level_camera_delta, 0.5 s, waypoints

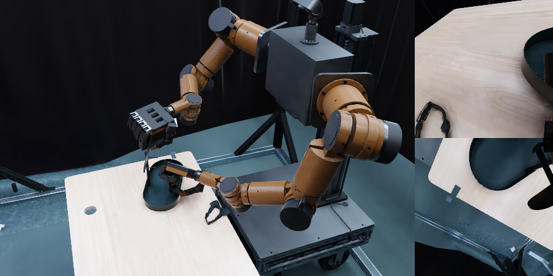R -259 1001 1383, -17 99 -4, 97 17 17, 0, tips -102 -86 135, -82 -91 132, -54 -92 106, -37 -90 42, -19 -109 35. L -130 1149 1247, -23 90 -37, -96 -16 22, 0, tips -101 88 133, -86 96 129, -43 76 98, -37 91 43, -18 109 35. Camera 1165, 0 56 83, 100 0 0

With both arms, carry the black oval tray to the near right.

R500500500t501500500i500499500m500500501r500500500l500500499 L500500500500500500500t499500500i500500501m500500500r500500500l500500499
